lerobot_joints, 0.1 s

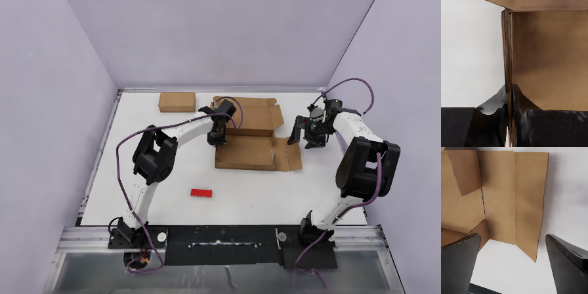R joints -14 103 75 -45 -21 -5, 361 -329 95, 34 28 -90, -7 -95 -32, 80. L joints -39 129 104 -47 -10 -33, 385 20 44, 34 -4 -94, -7 -100 1, 7. Camera -108 13 853, 51 -1 -86, 0 -100 1
{"right_j1.pos": -13.6, "right_j2.pos": 103.3, "right_j3.pos": 74.9, "right_j4.pos": -45.2, "right_j5.pos": -20.6, "right_j6.pos": -4.8, "right_grip.pos": 88, "left_j1.pos": -38.9, "left_j2.pos": 129.2, "left_j3.pos": 103.8, "left_j4.pos": -47.2, "left_j5.pos": -10.1, "left_j6.pos": -32.6, "left_grip.pos": 7}

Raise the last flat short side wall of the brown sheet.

{"right_j1.pos": -15.2, "right_j2.pos": 103.5, "right_j3.pos": 74.7, "right_j4.pos": -44.7, "right_j5.pos": -22.7, "right_j6.pos": -6.5, "right_grip.pos": 89, "left_j1.pos": -38.5, "left_j2.pos": 129.5, "left_j3.pos": 102.8, "left_j4.pos": -47.5, "left_j5.pos": -10.7, "left_j6.pos": -32.5, "left_grip.pos": 0}
